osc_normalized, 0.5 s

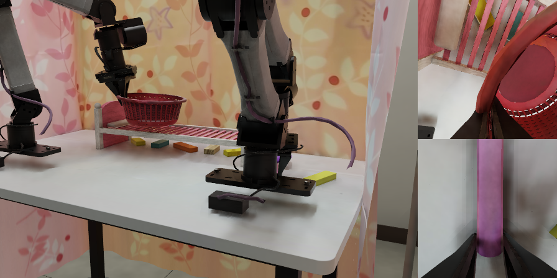R 125 -299 18, 18 5 -98, 21 -98 -1, 27. L 215 156 148, 16 -12 -98, 36 -92 17, 3. Camera -689 -517 269, 89 40 -20, 41 -91 1

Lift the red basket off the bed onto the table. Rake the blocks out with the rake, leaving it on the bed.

[0.004, 0.015, 0.388, -0.004, -0.012, -0.003, 1.00, -0.238, -0.049, -0.021, 0.001, 0.001, -0.250, 1.00]
